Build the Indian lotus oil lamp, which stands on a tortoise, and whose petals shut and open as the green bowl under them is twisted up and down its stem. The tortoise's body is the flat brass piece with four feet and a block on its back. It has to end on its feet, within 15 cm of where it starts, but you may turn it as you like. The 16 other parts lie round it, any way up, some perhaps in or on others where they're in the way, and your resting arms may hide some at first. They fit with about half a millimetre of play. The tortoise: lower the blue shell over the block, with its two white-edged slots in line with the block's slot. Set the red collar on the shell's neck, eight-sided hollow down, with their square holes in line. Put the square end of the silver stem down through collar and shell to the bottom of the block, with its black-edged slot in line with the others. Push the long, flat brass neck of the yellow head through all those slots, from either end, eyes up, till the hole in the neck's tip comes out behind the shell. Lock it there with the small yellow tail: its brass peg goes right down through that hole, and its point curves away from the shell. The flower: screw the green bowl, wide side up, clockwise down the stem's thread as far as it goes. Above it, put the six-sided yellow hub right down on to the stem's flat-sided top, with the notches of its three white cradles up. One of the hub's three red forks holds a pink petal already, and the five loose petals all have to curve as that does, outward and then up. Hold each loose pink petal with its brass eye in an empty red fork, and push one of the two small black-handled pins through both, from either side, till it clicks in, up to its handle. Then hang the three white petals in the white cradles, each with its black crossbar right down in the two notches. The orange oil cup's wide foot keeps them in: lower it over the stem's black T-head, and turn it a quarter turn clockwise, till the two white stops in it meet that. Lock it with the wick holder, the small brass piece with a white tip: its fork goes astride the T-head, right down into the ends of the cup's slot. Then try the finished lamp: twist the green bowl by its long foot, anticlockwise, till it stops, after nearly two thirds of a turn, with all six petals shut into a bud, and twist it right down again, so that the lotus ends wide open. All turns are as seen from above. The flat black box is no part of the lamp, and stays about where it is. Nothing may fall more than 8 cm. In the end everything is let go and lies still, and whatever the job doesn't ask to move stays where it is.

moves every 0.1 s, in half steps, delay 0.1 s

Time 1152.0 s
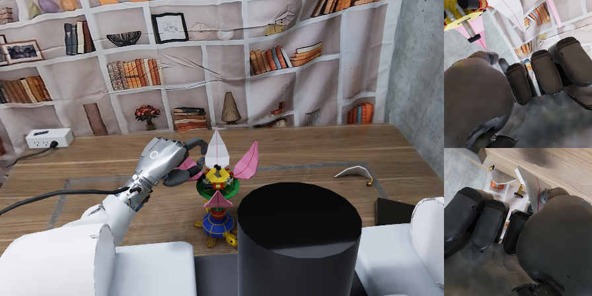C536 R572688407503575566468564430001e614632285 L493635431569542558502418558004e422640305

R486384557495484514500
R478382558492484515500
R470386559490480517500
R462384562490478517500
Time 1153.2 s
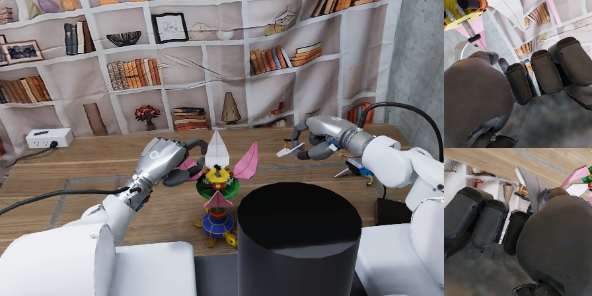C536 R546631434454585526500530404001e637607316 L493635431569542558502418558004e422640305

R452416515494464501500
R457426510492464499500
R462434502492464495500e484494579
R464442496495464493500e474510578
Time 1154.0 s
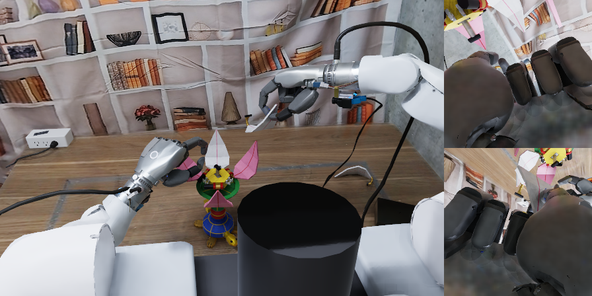C536 R529608430455589490551516416001e632601346 L493635431569542558502418558004e422640305

R483510470501464488500
R487524471503464486500
R489546471503468486500
R487556471505472486500
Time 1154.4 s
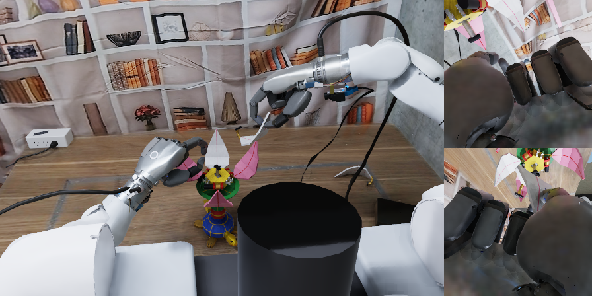C536 R525611423468593481573511432001e627601356 L493635431569542558502418558004e422640305

R490552475503478490500
R490550481503484494500
R489552487503490494500
R487550485500490496500
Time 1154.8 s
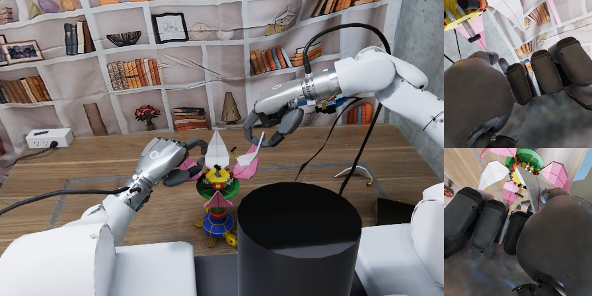C536 R524622418478596481582508443001e624604359 L493635431569542558502418558004e422640305

R491536489500492498500
R495530493
R494526495500498498500
R495526493
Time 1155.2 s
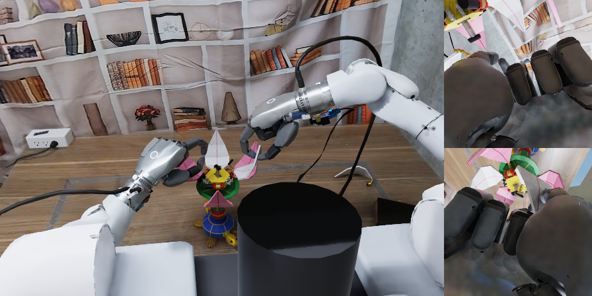C536 R522629417480596481584507447001e623606358 L493635431569542558502418558004e422640305

R494518495
R498516498
R500514500
R500516500
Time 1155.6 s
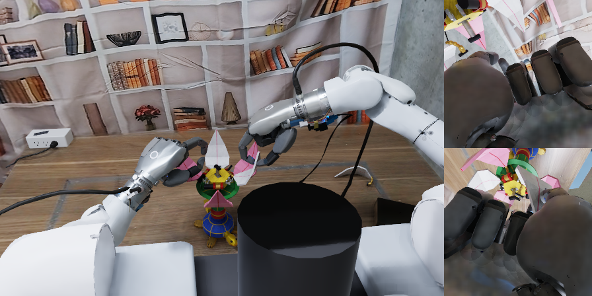C536 R522633416481596481585506447001e622607358 L493635431569542558502418558004e422640305

R500516500
R500516500
R500510502
hold
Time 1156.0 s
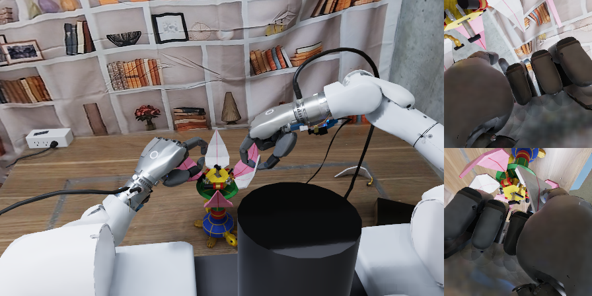C536 R522635416481596481585506447001e622608357 L493635431569542558502418558004e422640305

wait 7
R502500502500502500500
R502506500
R502514498
R500514498
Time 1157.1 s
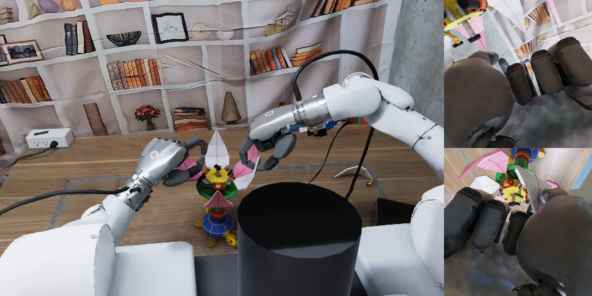C536 R522637417481596481585506447001e622609357 L493635431569542558502418558004e422640305

R500510498
R500510498
R502510500
R502508500
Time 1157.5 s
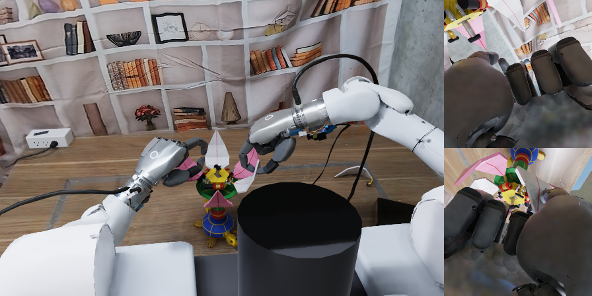C536 R522639416481596481585506447001e622609357 L493635431569542558502418558004e422640305

R500508500
R500510500
R500512498
R500512498
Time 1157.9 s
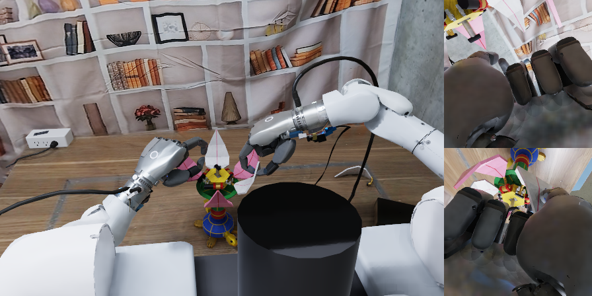C536 R522640417481596481584506447001e622610356 L493635431569542558502418558004e422640305

R498510498
R498510500
R498510500
R498510498
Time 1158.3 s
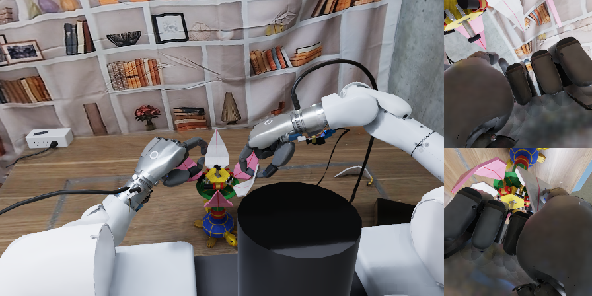C536 R522642416481596481584506447001e622611356 L493635431569542558502418558004e422640305

R498506498
R500504498
hold
hold
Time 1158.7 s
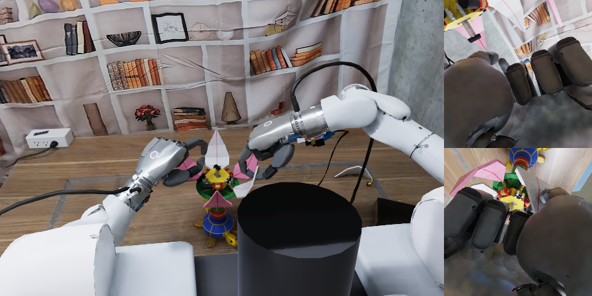C536 R522643416481596481584506447001e622611356 L493635431569542558502418558004e422640305

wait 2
R502500500500500498524
R504500502500500498524
R504488504500500500514
R503474506
